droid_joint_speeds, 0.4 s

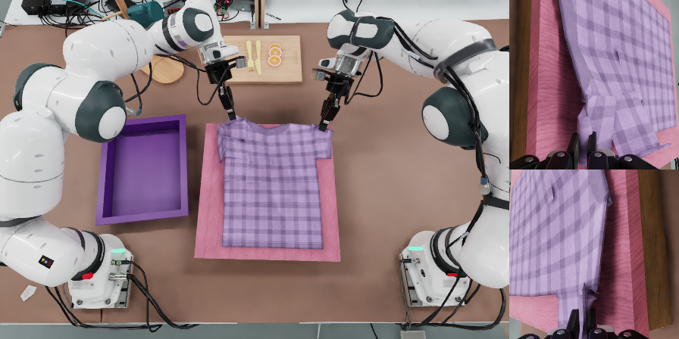R joints 36 38 -18 -97 42 86 -79, 403 -198 132, -73 32 -61, 64 -1 -77, 12. L joints -28 47 -1 -74 -35 83 64, 432 104 160, -74 -26 -62, -65 3 76, 11. Camera -87 23 1038, 35 1 -94, -1 -100 -1

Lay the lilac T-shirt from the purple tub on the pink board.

[0.01, 0.00, -0.01, 0.00, 0.00, 0.00, -0.01, 1.00, 0.01, 0.00, -0.01, -0.01, 0.00, 0.00, 0.01, 1.00]
